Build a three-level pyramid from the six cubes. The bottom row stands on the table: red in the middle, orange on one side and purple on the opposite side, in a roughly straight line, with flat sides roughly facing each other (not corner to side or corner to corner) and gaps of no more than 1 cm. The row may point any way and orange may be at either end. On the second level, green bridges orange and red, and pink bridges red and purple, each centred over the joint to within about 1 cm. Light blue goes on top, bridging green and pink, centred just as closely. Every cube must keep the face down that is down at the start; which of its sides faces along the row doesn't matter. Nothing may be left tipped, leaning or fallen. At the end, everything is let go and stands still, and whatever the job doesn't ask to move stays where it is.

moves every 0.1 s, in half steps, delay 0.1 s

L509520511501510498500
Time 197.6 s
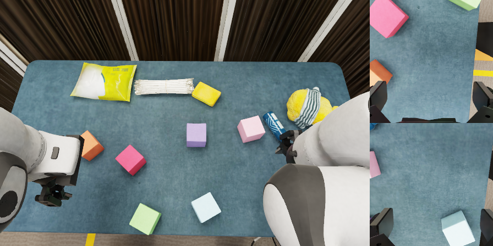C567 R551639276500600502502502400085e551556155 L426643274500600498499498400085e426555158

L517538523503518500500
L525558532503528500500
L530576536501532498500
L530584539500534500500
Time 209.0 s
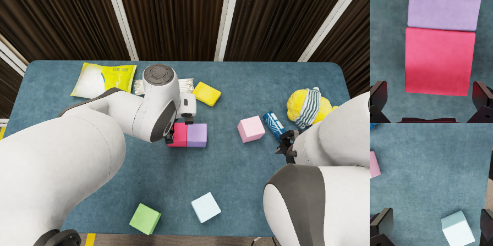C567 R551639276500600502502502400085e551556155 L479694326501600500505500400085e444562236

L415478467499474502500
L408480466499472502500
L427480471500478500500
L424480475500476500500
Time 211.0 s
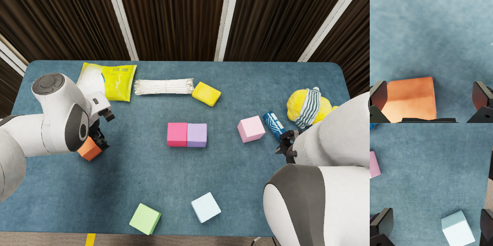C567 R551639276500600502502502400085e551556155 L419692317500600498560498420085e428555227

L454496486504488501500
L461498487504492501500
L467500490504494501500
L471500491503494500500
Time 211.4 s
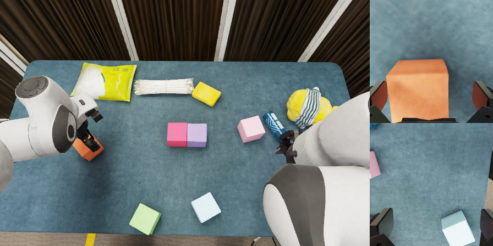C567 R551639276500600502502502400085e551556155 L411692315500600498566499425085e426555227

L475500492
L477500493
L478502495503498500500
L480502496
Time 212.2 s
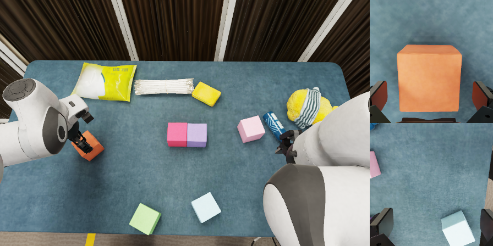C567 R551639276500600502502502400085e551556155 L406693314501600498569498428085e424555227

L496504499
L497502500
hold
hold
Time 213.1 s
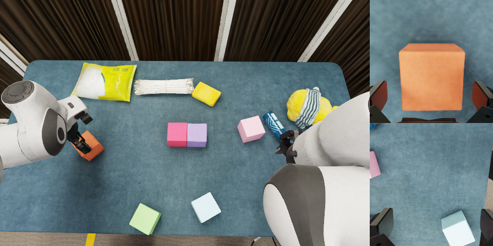C567 R551639276500600502502502400085e551556155 L405693314500600499568499427085e424555227

hold
hold
L500522503503498500500
L499544507
L499558507
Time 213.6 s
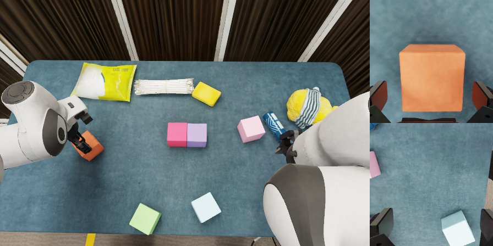C567 R551639276500600502502502400085e551556155 L405694314501600500569500427085e424555228

L500568506
L502556504
L503542503
L503522503
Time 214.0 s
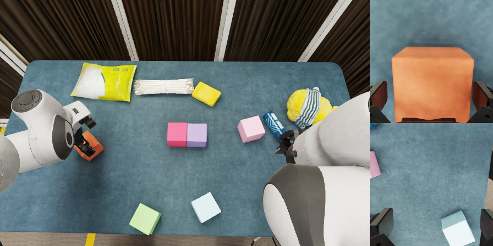C567 R551639276500600502502502400085e551556155 L404701314500600501569500428085e425558233

L502510504
L502502504500500500460
L503500503498500499460
R501516517500498500500 L502500501498500499460
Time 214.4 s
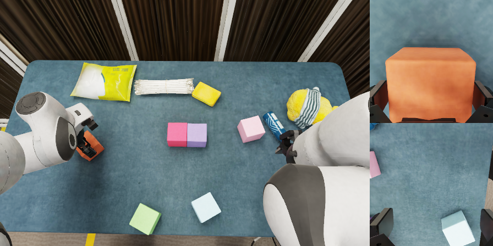C567 R551639276500600502502502400085e551556155 L405704314500600500569500428081e426559235

R503532534497496500500 L503500500498500499468
R504548551497494500500 L514480502498506499476
R506558561496492499500 L526460504498512499479
R508562565494490500500 L549458508498522499479
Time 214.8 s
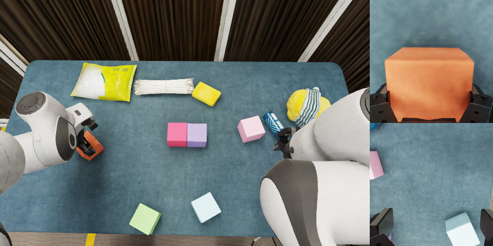C567 R551642279500600503503503400085e551554160 L405704314500600501569501427062e426559234

R508560567493488499500 L566458509498530499479
R509558569494488500500 L577466508496534499490
R508556570496488499500 L580474505494536500490
R508556570497490500500 L575478504494536500490
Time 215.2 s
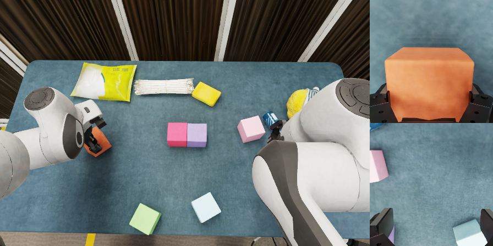C567 R552651287500600501506501400085e551550173 L414700316501600502559501419062e427558232

R508556570498490499500 L573480507495536503490
R507556569498488499500 L570482507495536503490
R507558569498488499500 L570482510495536503490
R507558569498488499500 L570484510495536503490
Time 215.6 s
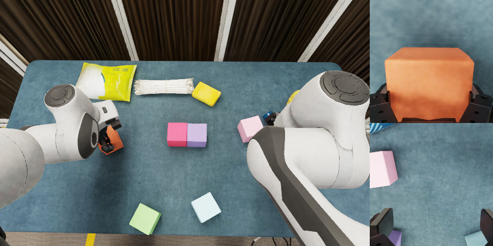C567 R553658295500600501509501400085e552548184 L425699318501600502547501412062e430557232

R508558570497488500500 L569486512495536503490
R508560570497488500500 L568488513495536503490
R508560570497488500500 L569490515495536503490
R505562571498490499500 L568494516495536503490
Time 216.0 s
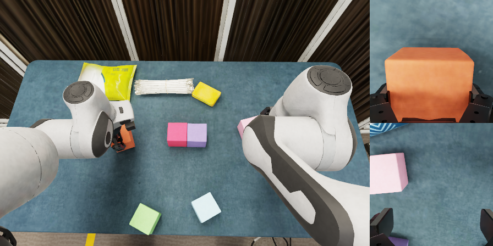C567 R554666304500600501514501401085e552548198 L438698319502600502530502404062e432558232

R504562572498490499500 L567498518493536505490
R503562571497490500500 L568500519495536506490
R504562569499488502500 L567502520495536506490
R506568573499488502500 L574502521495530506490
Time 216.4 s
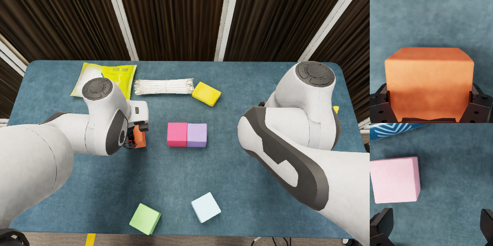C567 R555675312501600500518500402085e552550211 L449697321502600502513502401062e435558233

R504568572499490502500 L571502522495524506490
R504566566499492502500 L565502522495520506490
R502558559499492502500 L554502520495516506490
R501548551500492503500 L542502518495512506490
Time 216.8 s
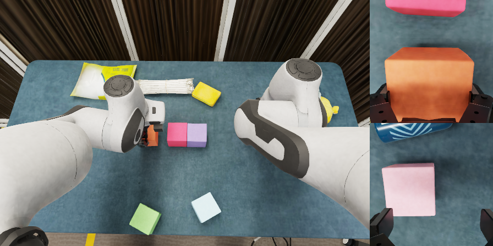C567 R555683320501600500522500403085e551553223 L461698323502600502502502400062e438560235

R500538543 L528508513495508506490
R501532535 L518512510495506506490
R501526530 L512514508495504506490
R502524525 L509514508496502505490
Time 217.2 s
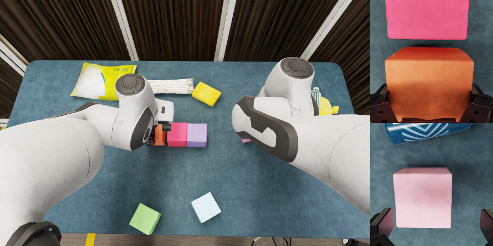C567 R556688325501600500524500403085e551557230 L466699324503600501498501400062e440562237

R502524523 L509512508496502505490
R502524523 L511512509
R502524523 L513512509
R503518518 L511508509
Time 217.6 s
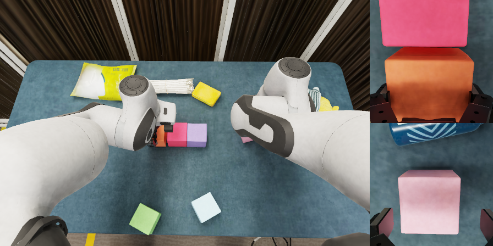C567 R556691327501600500525500403085e551558232 L467701323502600500497500400062e441563238

R501514514 L508504509
R501510511 L504500511
R502506510 L501498511
R502506510 L501498508
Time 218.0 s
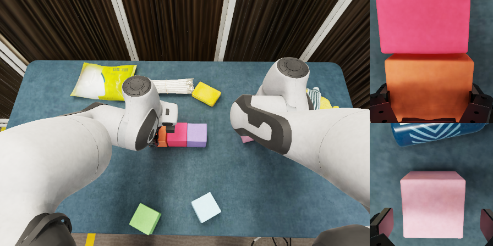C567 R556692328501600500525499403085e551559234 L468702324502600500496500400062e442564239

R501506508 L499498504
R502506507
R500506506 L496500499
R500504503 L496500499
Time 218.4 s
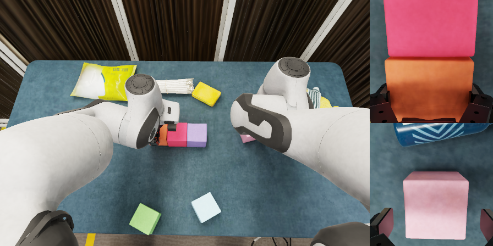C567 R556693329500600500525500403085e551559235 L469702325501600500497500400062e442564240

hold
hold
hold
hold
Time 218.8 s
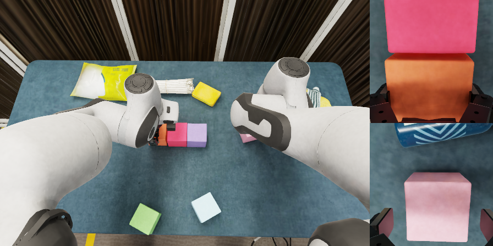C567 R556693329500600500525500403085e551560236 L468702325500600499497499400062e441564240

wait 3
R497520503
R495542506503500500500
R495558506
R493568505
R493558499
R493542496
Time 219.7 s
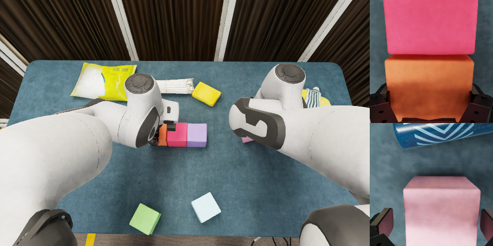C567 R556700330500600501525501403085e551562239 L468702325500600499497499400062e441564240

R493522496497500500500
R493508496
R494500498499500502460
R493500496500500500460
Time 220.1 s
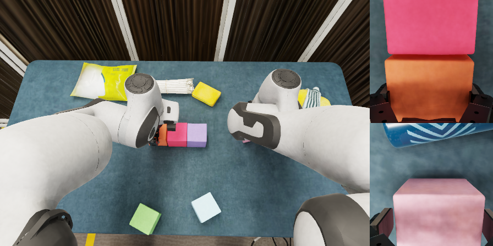C567 R556704329500600501525500403085e551564242 L468702325500600499497499400062e441564240

R493500496499500502460
R494500495497500500468
R488470495497502500477
R482442493497504500479
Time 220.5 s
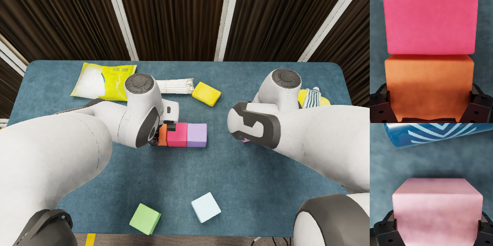C567 R556704329500600501525501403061e551564241 L468702325500600499497499400062e441564240

R461422490497508500479 L500504500500500500514
R441408486497512500479 L500508500
R432412481497514500490 L500510500
R425424477498514499490 L502510501
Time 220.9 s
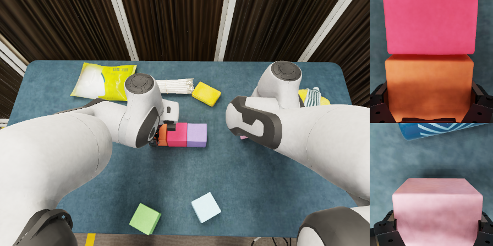C567 R552696331500600501523501403061e550562238 L468702324500600499497499400072e441564240

R427438474497514497490 L500510503503500500493
R430450471497514497490 L500510503
R431456470497514497490 L500508503
R431460470495514496490 L502508501503500500517
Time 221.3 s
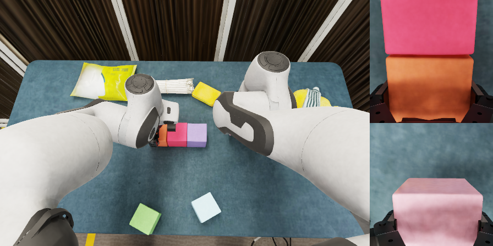C567 R540688330499600502518502402061e547558232 L468703324500600499497499400068e442564240

R431462470495514496490 L500506500502500501517
R435464471495514496490 L500476500502500501513
R443466475497514495490 L500446500503500500505
R453470478497512495490 L500426500
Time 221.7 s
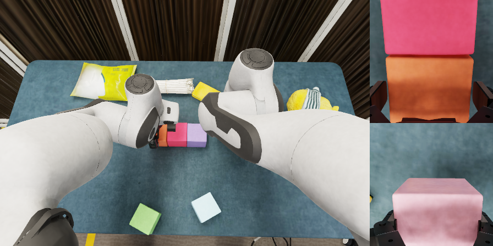C567 R529684329498600501513501401061e545557230 L468703324500600499497499400085e441564239

R457472479497510495490 L484410510
R458474482497510495490 L469404518
R459474483497510495490 L455410525
R456476483498510493490 L444416531
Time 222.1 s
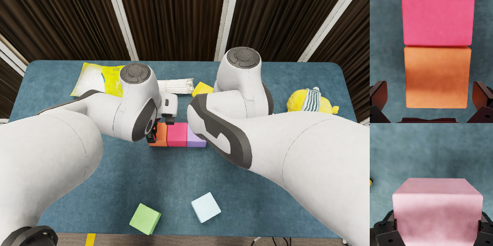C567 R522681328497600501509501400061e543556228 L467692327501600500497500400085e439561235

R455476482498510493490 L437424536
R455476482498510493490 L439430537
R455478482498510493490 L441430539
R455478482498510493490 L442430540
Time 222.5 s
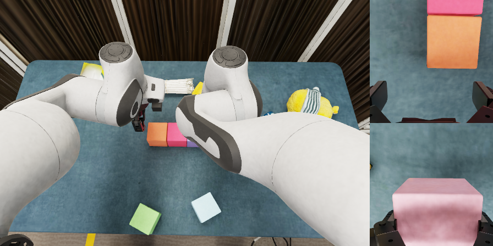C567 R515680327497600501506501400061e542556228 L459682332500600500498500400085e436558232

R456480483498510493490 L445432540
R456482483498510493490 L445432540
R455486485498510493490 L444432541
R456488486498510493490 L445434540
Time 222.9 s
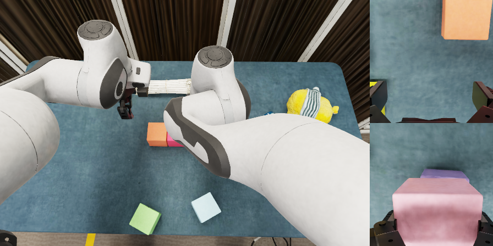C567 R506678326497600501502501400061e540556227 L449672339500600501498501400085e433558232

R458496488497510492490 L444432541
R458504490497508492490 L445434542
R461510493497506492490 L451438542
R473512495498504493490 L464456532
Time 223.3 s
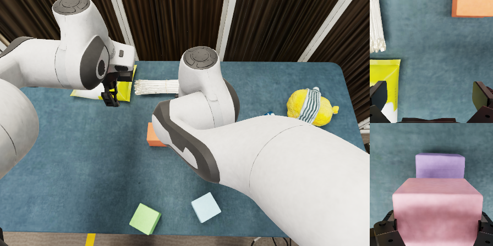C567 R499678324497600501499501400061e538556227 L440662345499600501498501400085e431558232

R484518497498504493490 L472466529
R496522499499504492490 L478476529
R502522501499504492490 L481480528
R500522503501504493490 L482482527
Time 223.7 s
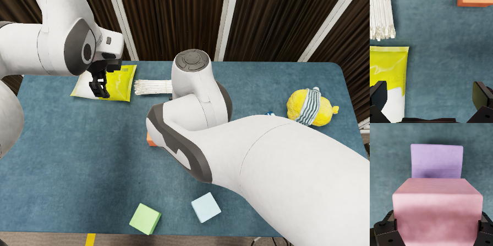C567 R496679323497600500499500400061e537557228 L435656348499600501498501400085e430558233

R499520504502504494490 L485486524
R499516504502504494490 L487488521
R497514503502504494490 L492490519
R497512503502502494490 L493490518
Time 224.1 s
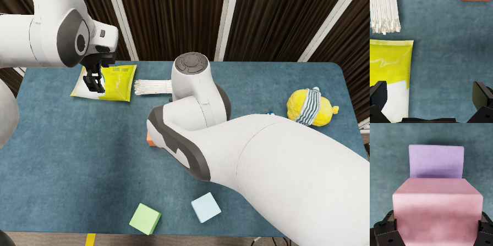C567 R496683323498600499499499400061e536558230 L432653351499600501498501400085e429559234

R497512503502502494490 L493490518
R497512503502502494490 L494492516
R499510502502502494490 L497494513
R499506502502502494490 L499498510
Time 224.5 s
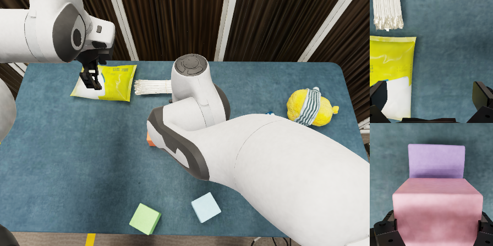C567 R496684323498600499499499400061e536559231 L430651353499600501498501400085e429559235

R499504502502504494490 L503500508
R499502502502504494490 L505502507
R499502502502504494490 L505502507
L505502507
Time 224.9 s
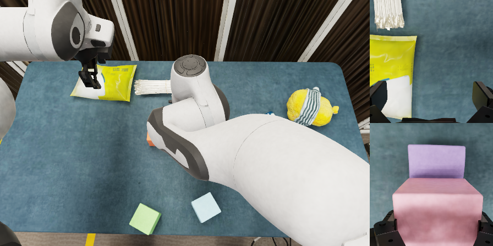C567 R496684323499600499498499400061e536559231 L430651353499600500497500400085e429560236

L505502504
hold
hold
hold
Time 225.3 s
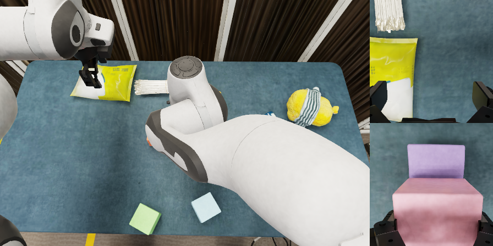C567 R496685323500600500497500400061e536559231 L430651354500600500497500400085e429560237

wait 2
R507498501
R514496499
R514496499
R514496499
R513496498
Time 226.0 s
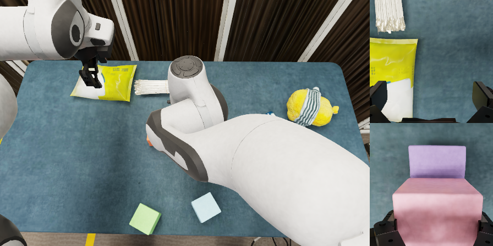C567 R496685324500600500497500400061e536559231 L430651354500600500497500400085e429560237

R510496498
R508496497
R507496495
R504496495
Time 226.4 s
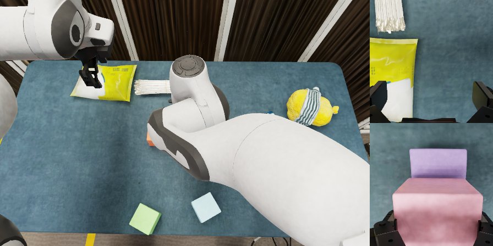C567 R497685324500600500496500400061e536559231 L430651354500600500497500400085e429560237

R502496494
R502496494
R502496494
R502498494
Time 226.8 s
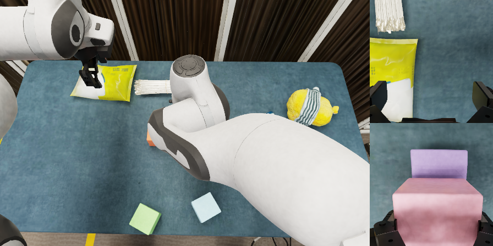C567 R497685324500600500497500400061e536559231 L430651354500600500497500400085e429560237

R502498494
R502500494
R501500496
hold
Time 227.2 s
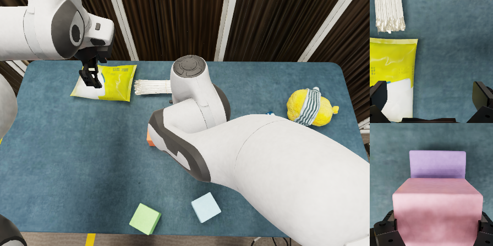C567 R497684324501600500497500400061e536559231 L430651354500600500497500400085e429560237

hold
hold
hold
R497504503500500500514
R497510503
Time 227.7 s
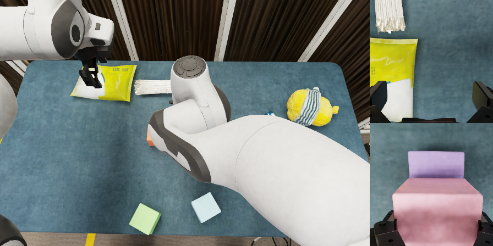C567 R498684323501600500497500400061e536559231 L430651354500600500497500400085e429560237

R496510505502500501507
R496512505
R496510505
R498510506502500501505
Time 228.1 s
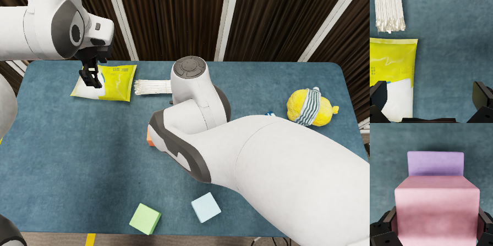C567 R498684323501600500497500400068e536559231 L430651354500600500497500400085e429560237

R496510505500500500518
R497508503500500500516
R497468503500500500509
R497428503
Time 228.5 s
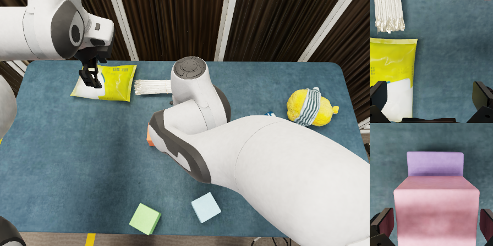C567 R498685323501600500497500400084e536559231 L430651354500600500497500400085e429560237

R487416484500488500500
R479416460499478502500
R467440437497470500500
R461468419497468500500
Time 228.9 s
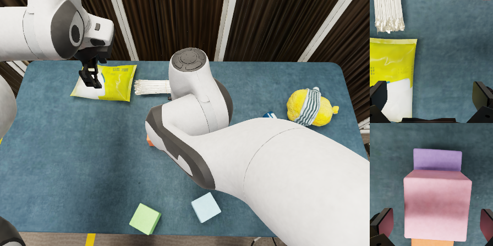C567 R497677323500600501502501400085e538556226 L430651354501600500497500400085e429560236

R460490408496466499500
R463500408496466499500
R465502412497466500500
R464502416499466502500
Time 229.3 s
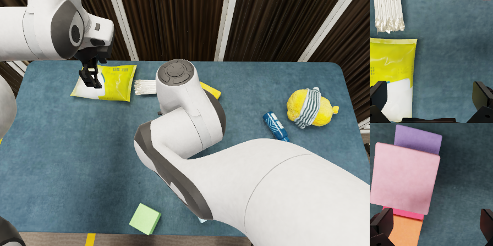C567 R491673312501600500519500402085e538553219 L430651354501600500497500400085e429560236

R464502419500466503500
R463504418500468503500
R463504418500468503500
R461506419500468503500
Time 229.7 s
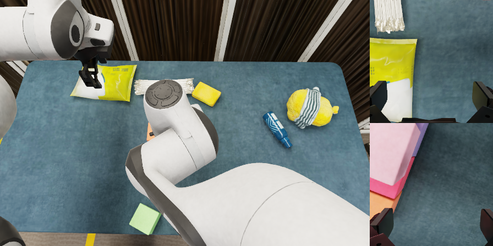C567 R486675300501600499538499407085e538551214 L430651354501600500497500400085e429560236

R463506421500468503500
R461506422500466503500
R461508422502466504500
R461508422502466504500
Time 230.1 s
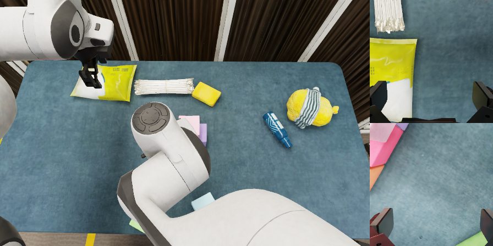C567 R480677289502600499553499415085e538550209 L430651354501600500497500400085e429560236

R463510421500468503500
R463510421500468503500
R463510423500468503500
R462512425500468503500
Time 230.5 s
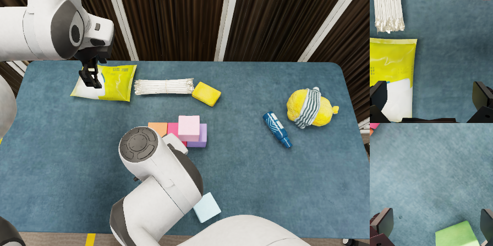C567 R475680278502600500567499426085e538549206 L430651354501600500497500400085e429560236

R462514425500468503500
R462516425500466503500
R463518426500466503500
R463518426500468503500
